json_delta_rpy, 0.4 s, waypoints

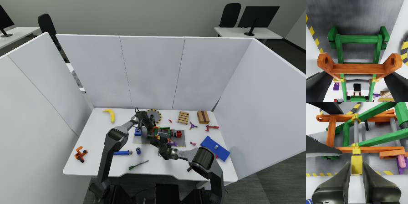R 331 1 56, 67 17 -72, -3 -97 -26, 19. L 413 41 64, -2 -41 -91, 100 -4 -1, 88. Camera -95 19 944, 68 4 -73, 5 -100 0

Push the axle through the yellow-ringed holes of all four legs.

{"right": {"position": {"x": 9.3, "y": -0.3, "z": -0.2}, "rotation": {"roll": -0.3, "pitch": -0.6, "yaw": 0.3}, "grip": 0.06}, "left": {"position": {"x": 0.0, "y": -0.1, "z": -0.1}, "rotation": {"roll": -0.1, "pitch": 0.0, "yaw": 0.0}, "grip": 0.76}}
